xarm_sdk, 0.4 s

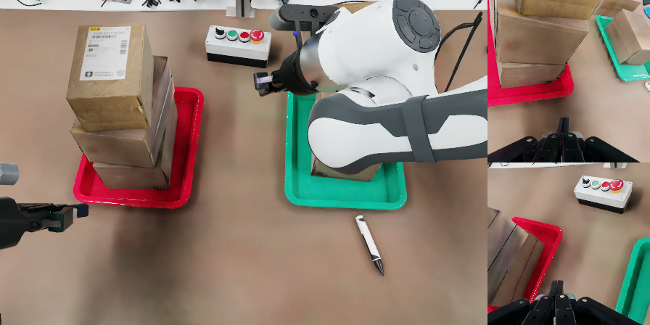R 494 -43 249, 40 44 -80, 33 -89 -33, 1. L 263 276 214, 45 -54 -72, -34 -84 42, 0. Camera -8 -3 860, 49 0 -87, 0 -100 0
right.set_servo_cartesian([494.1, -42.6, 249.3, -157.9, -29.8, 8.9])
right.set_gripper_position(10)
left.set_servo_cartesian([263.1, 276.0, 213.5, 149.4, -33.7, -3.5])
left.set_gripper_position(2)

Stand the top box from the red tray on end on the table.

right.set_servo_cartesian([497.2, -8.9, 257.7, -156.6, -32.4, 8.8])
right.set_gripper_position(7)
left.set_servo_cartesian([310.0, 292.0, 228.2, 147.0, -37.8, -3.1])
left.set_gripper_position(6)
